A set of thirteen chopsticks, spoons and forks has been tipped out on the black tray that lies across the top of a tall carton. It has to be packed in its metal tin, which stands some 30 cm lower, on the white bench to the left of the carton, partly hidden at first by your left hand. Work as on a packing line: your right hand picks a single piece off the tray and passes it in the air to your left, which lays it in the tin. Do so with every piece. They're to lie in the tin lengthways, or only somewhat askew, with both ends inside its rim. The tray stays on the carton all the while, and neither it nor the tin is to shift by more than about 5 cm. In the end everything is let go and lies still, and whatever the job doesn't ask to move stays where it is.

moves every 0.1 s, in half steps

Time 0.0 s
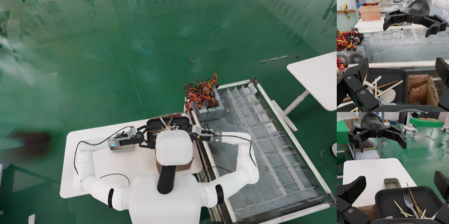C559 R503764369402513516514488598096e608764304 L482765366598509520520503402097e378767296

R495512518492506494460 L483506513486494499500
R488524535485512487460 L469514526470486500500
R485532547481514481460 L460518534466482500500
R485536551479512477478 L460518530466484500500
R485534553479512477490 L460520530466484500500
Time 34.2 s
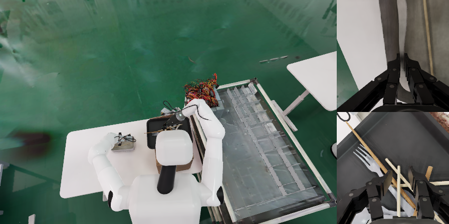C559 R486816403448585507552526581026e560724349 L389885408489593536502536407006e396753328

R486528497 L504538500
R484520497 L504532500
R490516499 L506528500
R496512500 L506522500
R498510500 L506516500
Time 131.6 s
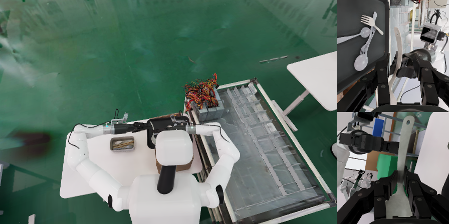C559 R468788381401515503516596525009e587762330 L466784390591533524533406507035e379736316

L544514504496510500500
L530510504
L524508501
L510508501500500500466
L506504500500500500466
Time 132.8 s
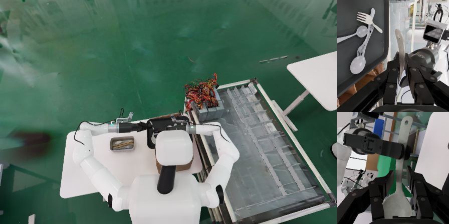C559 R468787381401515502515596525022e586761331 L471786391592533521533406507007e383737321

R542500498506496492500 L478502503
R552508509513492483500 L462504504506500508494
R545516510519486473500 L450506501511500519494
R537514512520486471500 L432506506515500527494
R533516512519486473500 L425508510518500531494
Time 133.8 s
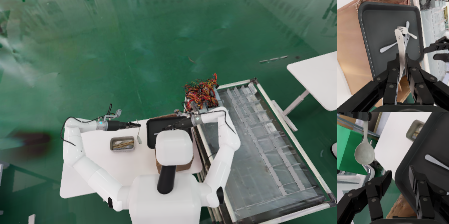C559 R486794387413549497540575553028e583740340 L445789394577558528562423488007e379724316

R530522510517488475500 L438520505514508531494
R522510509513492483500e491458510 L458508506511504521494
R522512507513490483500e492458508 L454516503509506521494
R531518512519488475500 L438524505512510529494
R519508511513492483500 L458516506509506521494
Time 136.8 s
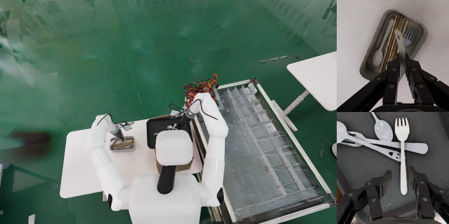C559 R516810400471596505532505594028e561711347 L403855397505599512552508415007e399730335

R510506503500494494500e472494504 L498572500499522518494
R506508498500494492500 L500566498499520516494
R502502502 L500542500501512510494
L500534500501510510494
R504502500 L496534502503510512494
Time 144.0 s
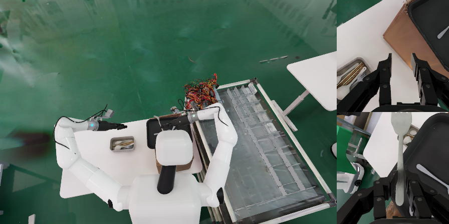C559 R481794392415552499543571556009e578731343 L420794397558573536578462451029e377719312

R465490488485508519491 L552464499495492476500
R468490492487508519491 L552470497493494476500
R464486494485508521491 L562470499494494472500
R468490492485508519491 L556476497493496476500
R468490494487508519491 L556480497491496475500
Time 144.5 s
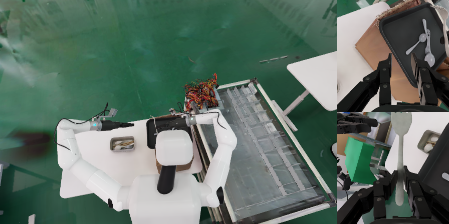C559 R472791390407536499532584543009e580740342 L434787396571561535570442457029e376723312

R468488492487508519491 L564480497489496473500
R472492494487508517491 L562484497491498475500
R486494497493506510491 L560486499493498478500
L558488499493498480500
R502496502 L550490499495498482500
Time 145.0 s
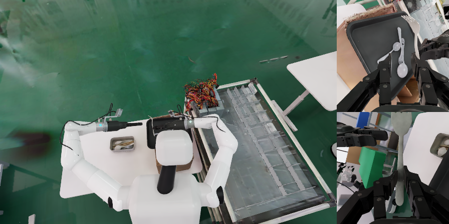C559 R468790389404528502526589537009e582745340 L450783395582548532557427463029e376728312

L540492500495498484500
L520496501497498490500
L518496501498498494500e496498494
L522494501498496494500e493496490
L518494501498496492500
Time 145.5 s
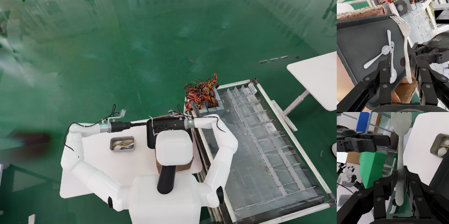C559 R468790389404528502526589537009e582745339 L457782395585542532551421466029e375730311

L512496503498496494500
L512498501498498496500
L514494501498498494500
L514496501498498494500
L512498501
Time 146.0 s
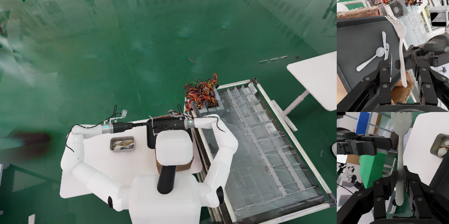C559 R468789389404527502526589536009e582745339 L460782395586539533549419468029e375732310

L506496502
hold
hold
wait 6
L518508509500506500500
L535516518500512504500
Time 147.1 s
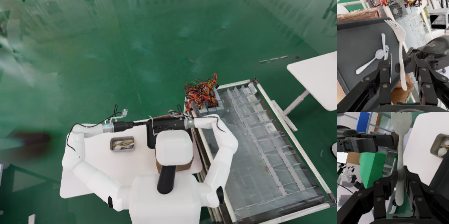C559 R468789389404527502526589536009e582745339 L462782397587539531548419467029e376732312

L545520514498514504500
L540518508500510502500
L530518504
L522512505
L512506503500500500471
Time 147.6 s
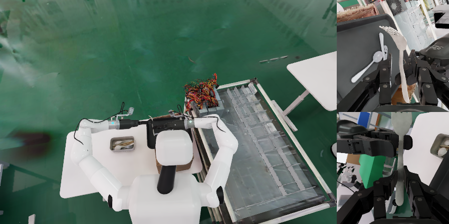C559 R468789389404527502526589536009e582745339 L470786399588540527547419465024e383734321

L506504498498500500471
L500502498498500500483
L500500498500502500495
L502502498500502500495
L502502498500500500495
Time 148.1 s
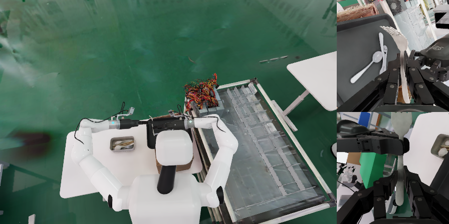C559 R468789389404527502526589536009e583745339 L470786399588540527547419465006e383734322

R502504500500500498516
R502502500500500498516
R520500499498500498513 L490504499
R536494498496502498500 L478506501
R540502498487510487500 L460510504505502510496
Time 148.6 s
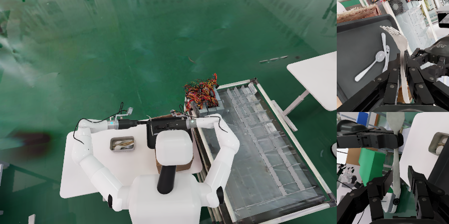C559 R472790388405530503529590532024e585743338 L466787400587541527548420465006e383733322

R532510496479514479500 L450512505511502519496
R530512500481516477500 L437514511515502527496
R528514502481516477500 L427520510514502531496
R518508499489510485500 L450512507511502523496
R516508499489508485500 L450516505511504523496
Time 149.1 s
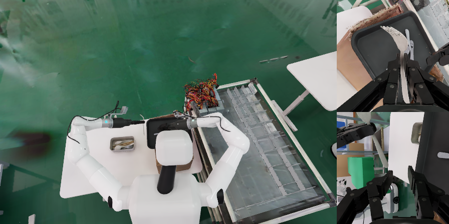C559 R478793388412547507548587511024e592729335 L452790402578555531563436455006e382726320

R520518497481512481500 L438522507514506529496
R514508499489508485500 L452516507509502521496
R510508497489508485500 L452520505509504523496
R516516495481514479500 L440530507512510531496
R510508495489508483500 L454520507509506523496
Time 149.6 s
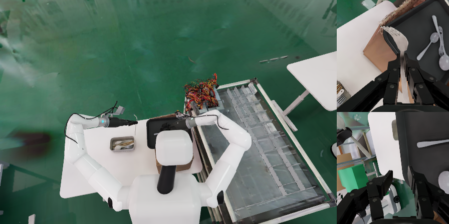C559 R483796387421561508561579491024e590718335 L438795404566568533572457446006e382721319

R510508497489508483500 L458524504507508520496
R516516495481514479500 L446534505510512529496
R508508494491506485500 L458526506507506522496
R508510492491508485500 L462526506507510520496
R517520491483516479500 L446540507508514529496
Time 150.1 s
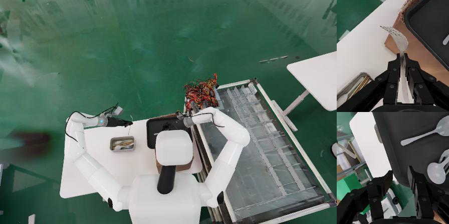C559 R487800386432573508569567473024e584708337 L427802405554577534574477437006e383719320

R508510496491508483500 L460534502505508522496
R508508494491508483500 L466534504505512520496
R518516493483516479500 L454546505507516526496
R510510495489510483500 L464542500503510520496
R508510494491510485500 L468542502503512520496
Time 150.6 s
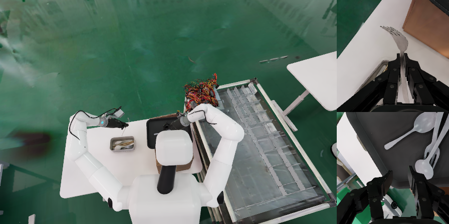C559 R490803386445583506574552458024e574699338 L417811407541585533569494428006e384718322

R514514495489514483500e464484508 L460554506503518526496e519506521
R510510495491510485500e470492506 L468548502501514522496
R508508494493508488500 L474548503501514520496
R510510495491510485500 L468560502501520522496
R510510497493508488500 L472556498499516520496
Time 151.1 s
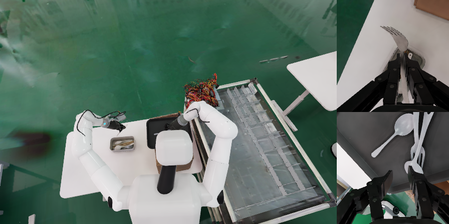C559 R493806385456590504574539445024e566696340 L409824408529591529558508419006e388721326

R506508494493508490500 L476556501499514520496
R508510492491510489500 L478564503501518522496
R506506494492508492500 L480562499499518520496
R504506494494506492500 L482562499499518518496
R506508494494506492500 L484568503499520520496
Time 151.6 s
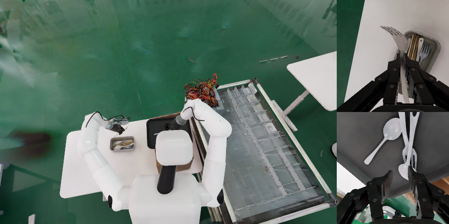C559 R495808385464593502572529437024e559696341 L404839408517595526542517411006e392726330

R504508494494506492500e483514509 L484568497499518520496
R504508494494506494500e485518511 L488566499499518520496
R504508494494504494500 L486570499499520520496
R506506496494504494500 L492570500499518520496
R502506494494502496500 L488568499501516520496
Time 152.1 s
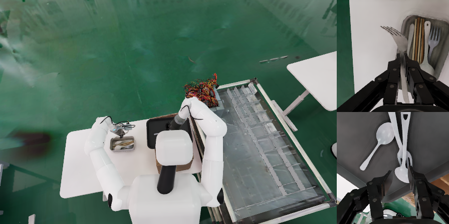C559 R497809385469595500570523432024e554698343 L400856409504597524525523406006e397733334

R502506492496502496500 L492568502503518520496
R502504492496502496500 L490562499503516520496
R500502494 L496540500501512514496
L496530500503510510496
R500502496 L494530502503508510496e500516498
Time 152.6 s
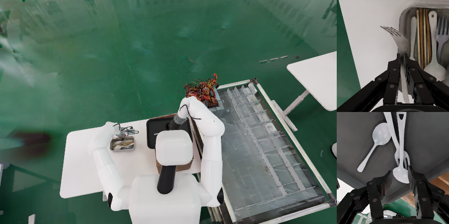C559 R497810384471596499569520431024e552699344 L399868409494596527512528405006e400737335

L492532496501510510496
L496526500502508508496
L500520500502506508496
L500518498502506506496
L500516500502506506496
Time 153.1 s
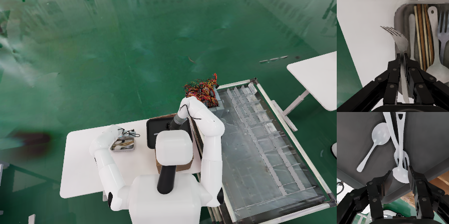C559 R497810384471596498569520431024e552699344 L398873409489595530505530405006e401740336

L494516500502504506496
L498516500502506506496
Re510506503 L500512498
Re510506503 L500508498
hold
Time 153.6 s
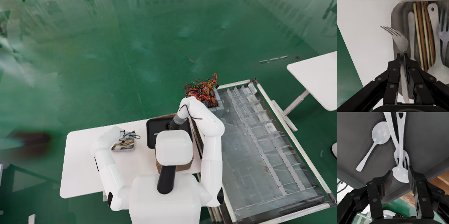C559 R497810384471596498570520431024e553700344 L397876409487594531502531405006e402742336

hold
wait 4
R498520500 L500518500
R498538500 L500534500
R498544498 L502544496
R496540500500502500500 L504540498
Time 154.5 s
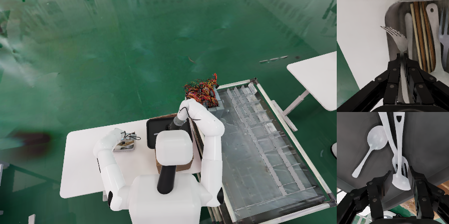C559 R497816384471596498569520431024e553703345 L397882409487594531501531405006e404747336

R494534502 L504536498
R494530500 L504532500
R496522500 L502528500
R494518498 L502524500
R496510500 L502518500
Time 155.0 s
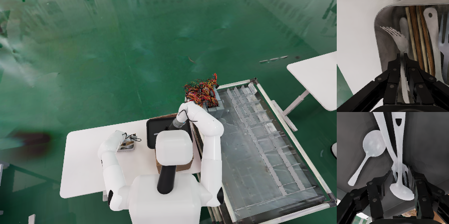C559 R495822384471596498569520430024e553706346 L397890409487594531501531405006e408754335

R498508500 L504512500
R500504500502500500476 L504506500500500500514
R500502500502500500476 L502502500500500500513
R502500502500498500486 L500500500500500500510
R502498504500500500494
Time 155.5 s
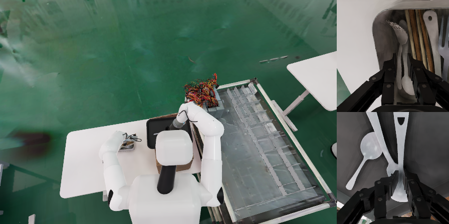C559 R496823384471596499569520430007e554706346 L398891409487594531501531405017e409756335

R496500500500500500494
R496500498500498500494
R496498500
R498484500 L500476498
R500470498 L500452498
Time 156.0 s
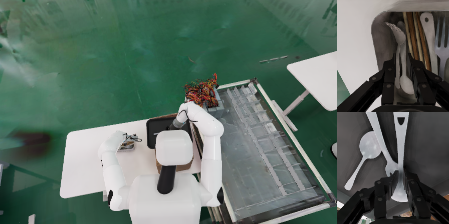C559 R496822383471596498569519430007e553706346 L398890408487595530502531405017e408754336

R498452502504498504494 L500422504497492490500
R498442502504494506494 L504410498491484479500
R496452502507488512494 L510412501493476476500
R490466501511484517494 L514424497495478478500
R492476500511486517494 L512438493495484480500
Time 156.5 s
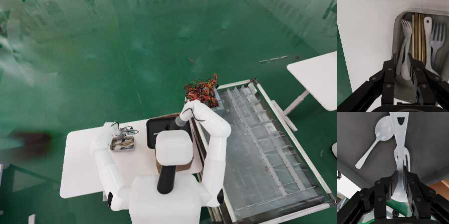C559 R495811383463593500573530439007e562701343 L401868408500597524519524405017e400740335

R488474505511486519494 L514436497497482480516
R486474503513484519494 L518432495497478480516
R486478501511486517494 L520434495497482482511
R486480501511486519494e553530491 L522436493497482480500
R482480503511484521494e553538491 L524434493497480478500e477480485
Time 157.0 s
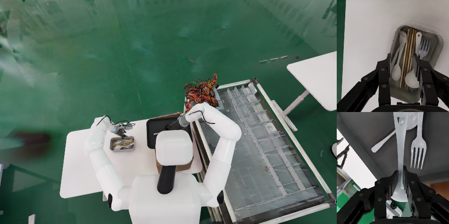C559 R491805383448585503575548455007e575705340 L406852406513597522538516409033e396733333

R488486499511486517494 L520438495499482480500
R484484499511486517494 L520440493497482482500
R480482499513484521494 L525436489495480480500
R482484499509488519494 L526442495497482480500
R482484499511488519494 L526444493497482480500
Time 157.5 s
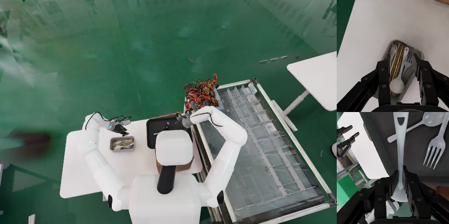C559 R487802383435576504572563471007e584713338 L412837404526594523555505417033e391728329

R476480499513484521494 L531440490497480478500
R484486499509488517494 L528446494499486480500
R482486499511490517494 L529450490495486480500
R476482497515486521494 L537444488493482476500
R482486497511490519494 L532450494497486480500
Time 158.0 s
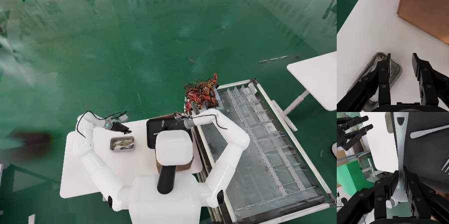C559 R482798382423564503563577489007e590723337 L420823402540588524567490426033e387725326

R482488499511490519494 L531454490495486480500
R474484499517486521494 L541448486491482475500
R480488497511490517494 L532456492495486480500
R480486497511490517494 L533456490495488480500
R474482499517486521494 L541450486491484473500
